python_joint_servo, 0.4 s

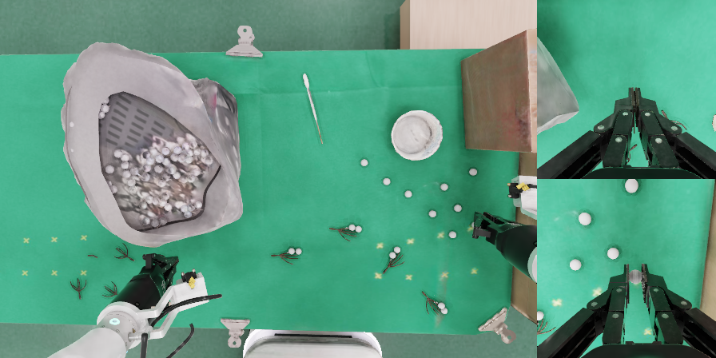R joints -83 67 91 46 -103 -70 118, 476 -242 63, 9 -1 -100, -4 -100 0, 12. L joints 78 -37 -68 -79 92 48 -37, 371 368 62, 12 -4 -99, -98 -18 -11, 1. Camera 625 126 889, -10 6 -99, 2 -100 -6
right.servo_j([-1.448, 1.175, 1.594, 0.808, -1.790, -1.219, 2.064])
right.gripper.move(0.012)
left.servo_j([1.355, -0.638, -1.182, -1.374, 1.612, 0.841, -0.647])
left.gripper.move(0.001)

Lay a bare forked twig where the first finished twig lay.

right.gripper.move(0.000)
left.servo_j([1.327, -0.671, -1.179, -1.404, 1.606, 0.900, -0.681])
left.gripper.move(0.000)
